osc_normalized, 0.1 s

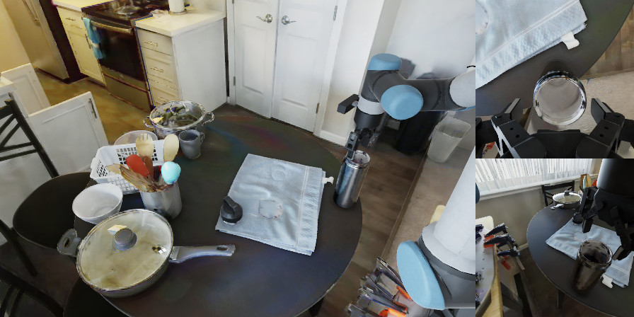R 402 -255 236, -1 0 -100, -9 -100 0, 85. Camera 203 549 825, 51 -57 -64, -75 -66 -1

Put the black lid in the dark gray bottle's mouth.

[0.106, 0.135, -0.009, 0.000, 0.000, 0.000, -1.00]
